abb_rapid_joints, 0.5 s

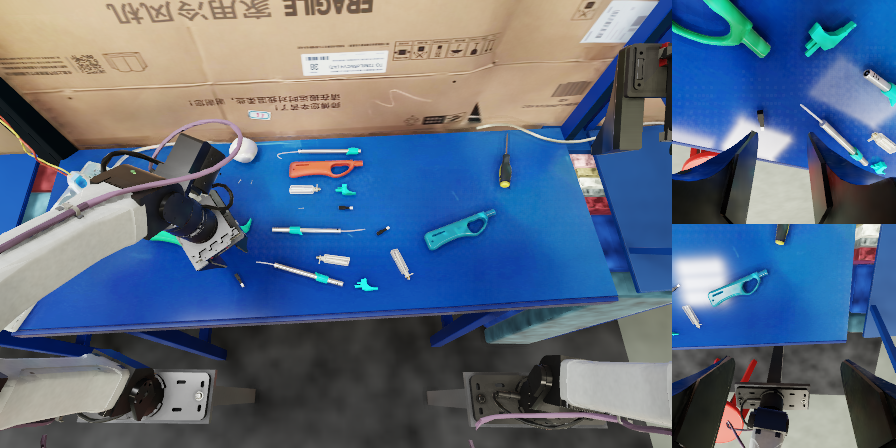R joints -10 85 110 -87 -5 -9, 274 -350 320, 48 0 -88, 0 -100 0, 87. L joints -22 84 49 -44 -1 -56, 229 191 60, 19 -6 -98, 56 -82 16, 40. Camera 0 -5 702, 41 2 -91, 1 -100 -1
T_ROB_R: MoveAbsJ [-10.3,84.8,109.8,-86.7,-5.1,-9.0], vmax, fine, tool0;
T_ROB_R: g_MoveTo 87.0;
T_ROB_L: MoveAbsJ [-21.6,84.1,49.4,-44.1,-1.1,-56.3], vmax, fine, tool0;
T_ROB_L: g_MoveTo 40.3;

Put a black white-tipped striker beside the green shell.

T_ROB_L: MoveAbsJ [-22.2,86.8,49.0,-44.4,0.0,-57.1], vmax, fine, tool0;
T_ROB_L: g_MoveTo 39.6;
